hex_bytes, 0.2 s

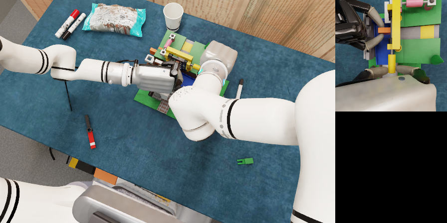R 101 577 308, -32 95 4, 43 11 89, 13, tips -4 79 123, -2 118 130, -9 86 77, -27 86 72, -46 90 69. L 21 599 325, 52 45 72, 83 -7 -55, 10, tips -2 80 131, 0 116 139, 10 86 85, 28 87 81, 46 93 78. Camera 767, 0 95 30, 100 0 0

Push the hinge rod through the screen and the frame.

81D8007FF8007FC7FCFFF800800800800800800800800800800800800800800800800800800800800800FFF800800800800800800800800800800800800800800800
